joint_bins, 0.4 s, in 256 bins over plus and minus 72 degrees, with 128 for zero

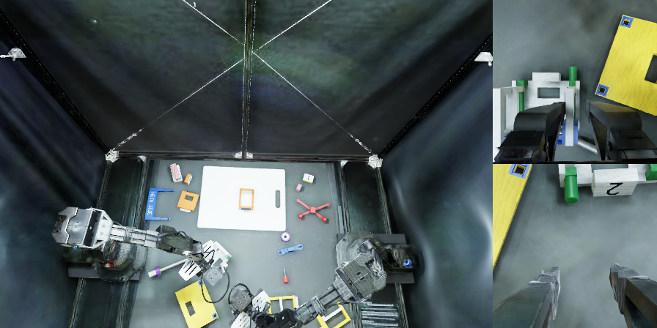R joints 33 27 2 125 -61 -71, -147 21 85, 50 54 -68, 72 -70 -3, 30. L joints -2 0 37 -18 41 51, -54 131 68, -22 -21 -95, -74 67 2, 21. Camera -177 10 1254, 42 -2 -91, 2 -100 3

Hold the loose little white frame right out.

128 128 128 128 128 128 121 118 140 110 145 147 106 66
